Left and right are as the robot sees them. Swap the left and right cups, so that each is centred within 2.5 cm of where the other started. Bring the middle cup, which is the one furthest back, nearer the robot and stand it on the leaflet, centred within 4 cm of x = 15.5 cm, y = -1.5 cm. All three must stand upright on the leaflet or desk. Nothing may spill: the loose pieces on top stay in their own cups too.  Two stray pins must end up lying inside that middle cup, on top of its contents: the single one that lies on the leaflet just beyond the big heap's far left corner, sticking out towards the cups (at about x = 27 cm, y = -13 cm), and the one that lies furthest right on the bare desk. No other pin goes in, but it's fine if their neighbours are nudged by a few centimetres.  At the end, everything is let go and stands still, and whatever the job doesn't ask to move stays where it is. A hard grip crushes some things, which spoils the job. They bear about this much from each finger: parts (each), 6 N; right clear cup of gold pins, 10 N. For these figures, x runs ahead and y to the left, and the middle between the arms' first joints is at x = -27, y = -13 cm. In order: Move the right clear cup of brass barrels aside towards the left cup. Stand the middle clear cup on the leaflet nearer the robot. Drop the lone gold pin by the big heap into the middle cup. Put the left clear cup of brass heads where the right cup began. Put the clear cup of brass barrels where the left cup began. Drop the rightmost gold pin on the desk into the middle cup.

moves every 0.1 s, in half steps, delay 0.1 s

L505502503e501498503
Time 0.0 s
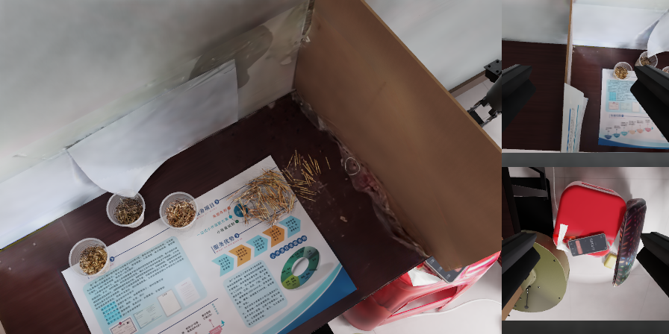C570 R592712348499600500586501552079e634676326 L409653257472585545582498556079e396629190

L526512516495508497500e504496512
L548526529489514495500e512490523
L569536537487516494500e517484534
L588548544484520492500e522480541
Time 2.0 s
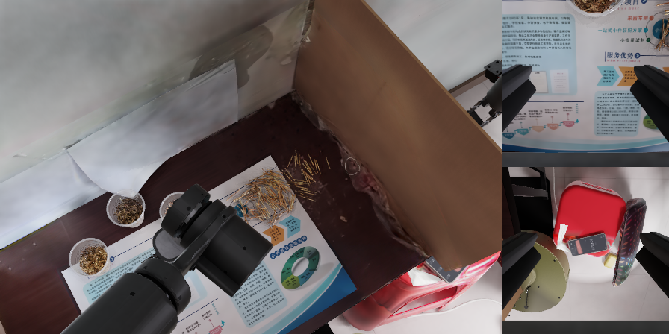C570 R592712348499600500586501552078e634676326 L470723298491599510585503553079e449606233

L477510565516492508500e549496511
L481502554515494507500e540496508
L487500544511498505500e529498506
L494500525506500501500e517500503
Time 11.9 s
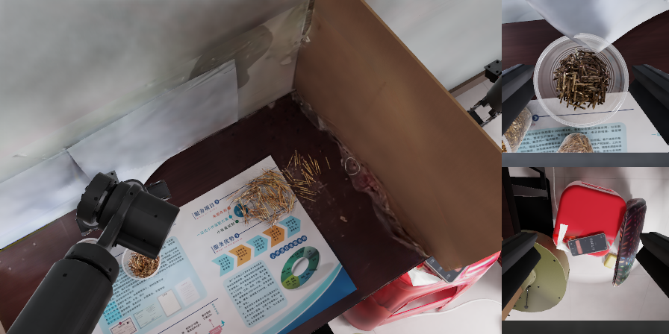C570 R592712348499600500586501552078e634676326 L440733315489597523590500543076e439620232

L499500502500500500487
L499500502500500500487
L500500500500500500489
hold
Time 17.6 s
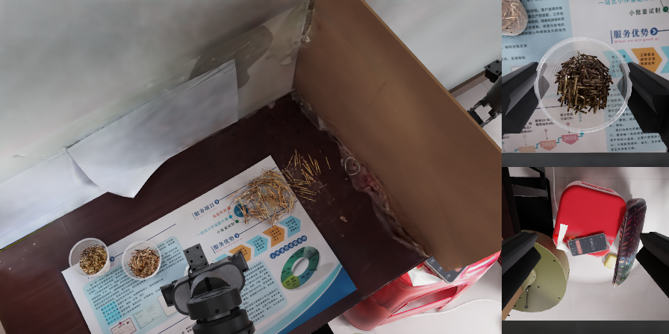C570 R592712348499600500586501552078e634676326 L474733287488597523591501542061e447601231

L501500498500500500517
L501500498500500500514
L500500500500500500505
hold
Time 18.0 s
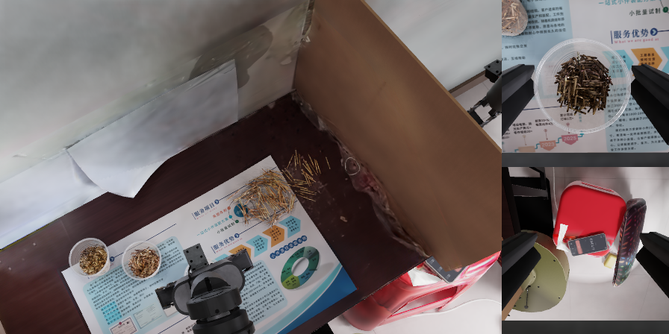C570 R592712348499600500586501552078e634676326 L474733287488596523590501543076e447601231

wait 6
L501490498
L502480497
L505462491
L506446487
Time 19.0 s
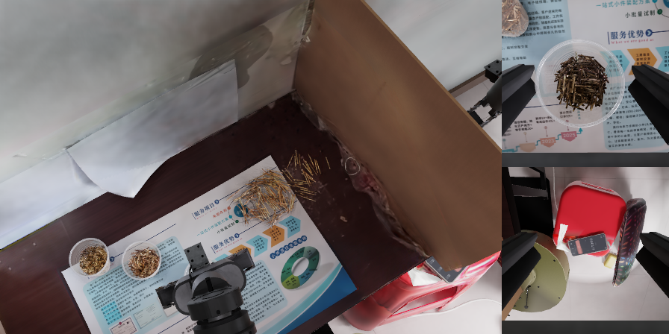C570 R592712348499600500586501552078e634676326 L475729286488596524591501542076e446599230

L505458503500508500500e479486485
L506474518503516499500e478502494
L510494537505526499491
L510504553507534500491
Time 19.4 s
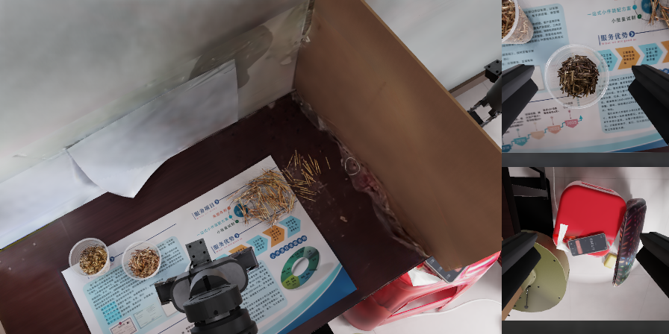C570 R592712348499600500586501552078e634676326 L477723289491596526595500530075e443598228

L512516568509544501481
L517524580509554501488
L516532578510552499483
L515540575508548498491
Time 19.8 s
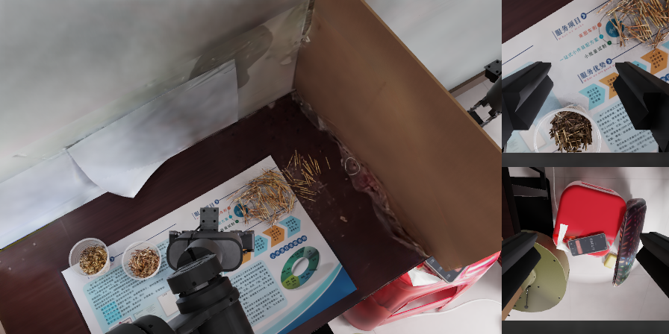C570 R592712348499600500586501552078e634676326 L480727306503594535600500492051e440608230

L515538560505538499488
L513532543505528499495
L507522530503520499494
L507514516501512498500
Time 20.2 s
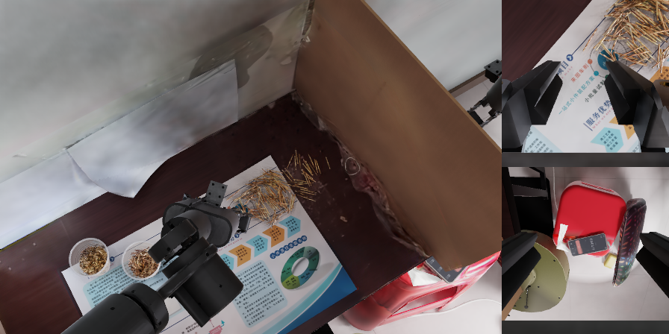C570 R592712348499600500586501552078e634676326 L482733317512592536595501467038e439619232

L506508506
hold
hold
hold
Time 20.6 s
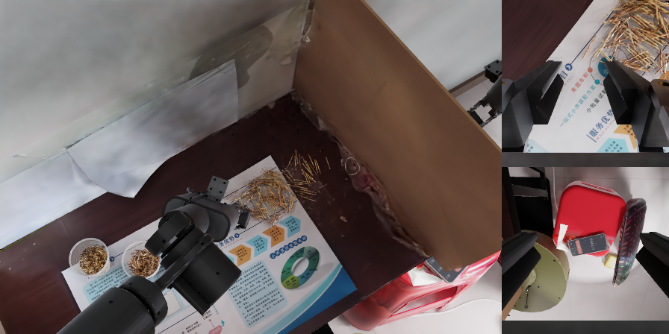C570 R592712348499600500586501552078e634676326 L482734318513592537594501466037e439623232

L503504507500500500491
L505506515500500500491
L509512527500500500476
L515518537500500500483
L513516529500498500480
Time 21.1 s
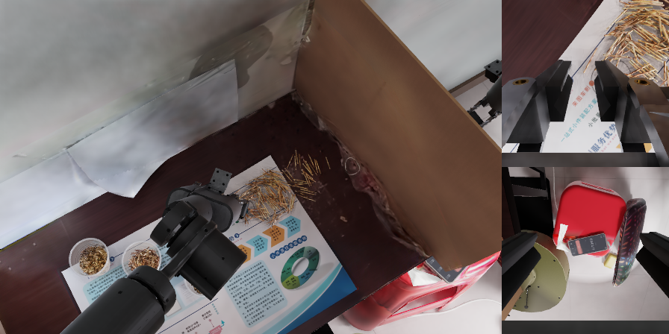C570 R592712348499600500586501552078e634676326 L484736324513592537594501465006e443626234

L509510520500498500495
L506512509
L502514501
L500512500
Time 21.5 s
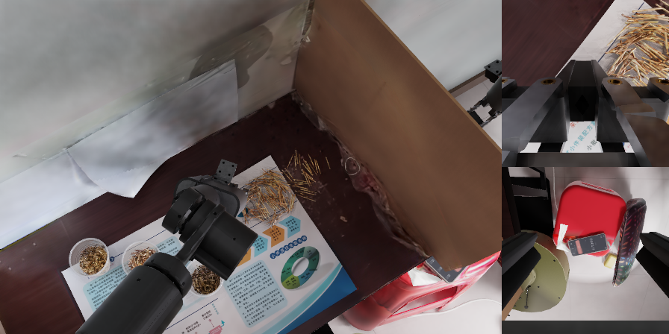C570 R592712348499600500586501552078e634676326 L485739326513592537594500466000e447631235

L501510498
L500508500
L500506500
L500504500
